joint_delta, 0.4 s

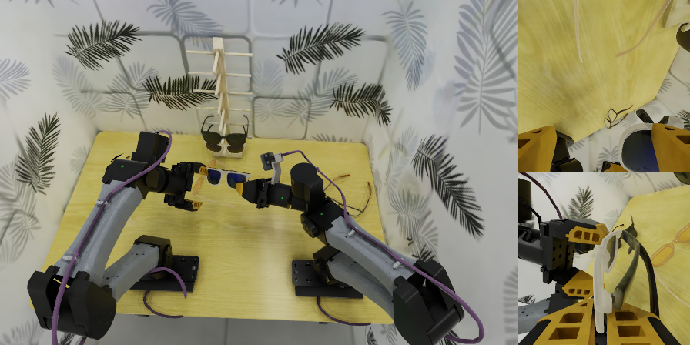R joints 36 45 16 15 -36 44, 167 12 200, 29 94 -18, 54 -32 -78, 5. L joints -8 50 43 -58 29 -89, 179 124 162, 30 -53 -79, 89 -14 43, 68. Camera -195 -49 871, 52 2 -86, 4 -100 0

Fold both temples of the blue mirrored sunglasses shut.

R500504502457496497495 L470482483595530473501
